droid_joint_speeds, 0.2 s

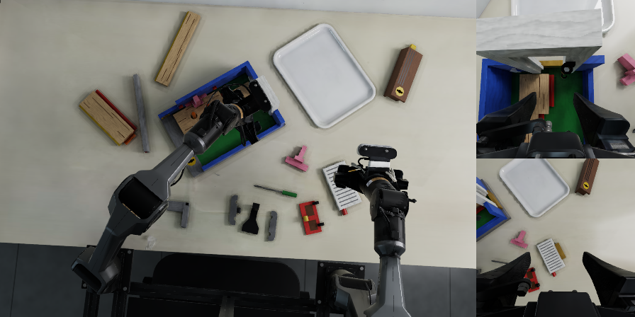R joints -4 74 -47 2 46 -4, 281 -318 156, 40 0 -92, -2 -100 -1, 99. L joints -36 132 -103 -8 45 25, 429 -31 59, 29 -28 -91, -83 -55 -9, 70. Camera 127 -26 1315, 14 1 -99, 7 -100 0

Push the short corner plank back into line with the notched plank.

[0.00, 0.00, 0.00, 0.00, 0.00, 0.00, 0.00, 0.00, 0.01, -0.02, 0.00, 0.00, -0.03, 0.71]
